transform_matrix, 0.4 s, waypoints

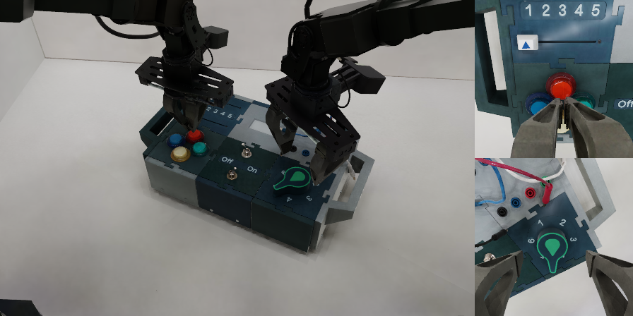R 300 -82 141, -1 0 -100, -83 -55 1, 71. L 397 96 128, 3 -1 -100, -41 -91 0, 0. Camera -129 -13 617, 67 4 -74, 4 -100 -2
right matrix: 0.554 -0.832 -0.013 0.300 -0.832 -0.554 0.000 -0.082 -0.007 0.011 -1.000 0.141; gripper: 0.071
left matrix: 0.913 -0.408 0.030 0.397 -0.408 -0.913 -0.014 0.096 0.033 0.000 -0.999 0.128; gripper: 0.000

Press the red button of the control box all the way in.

right matrix: 0.559 -0.829 -0.007 0.299 -0.829 -0.559 -0.002 -0.080 -0.002 0.007 -1.000 0.144
left matrix: 0.911 -0.411 0.038 0.401 -0.411 -0.911 -0.019 0.095 0.042 0.002 -0.999 0.130
